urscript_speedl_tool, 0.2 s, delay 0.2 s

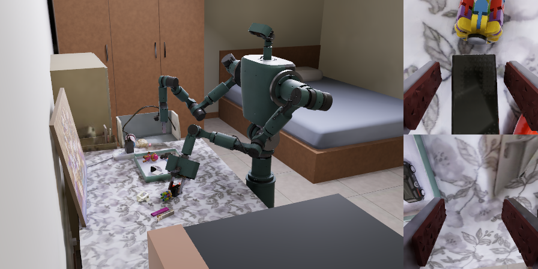R -212 737 2110, 0 100 1, -13 -1 99, 43. L -119 839 1589, -29 86 -41, -81 1 59, 47. Camera 872, 0 34 94, 100 0 0

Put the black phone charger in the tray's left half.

speedl(in_tool([0.000, 0.000, 0.000, 0.00, 0.00, 0.00]), a=5) # right
rq_move(128) # right
speedl(in_tool([-0.001, -0.001, 0.000, 0.00, 0.00, 0.00]), a=5) # left
rq_move(227) # left
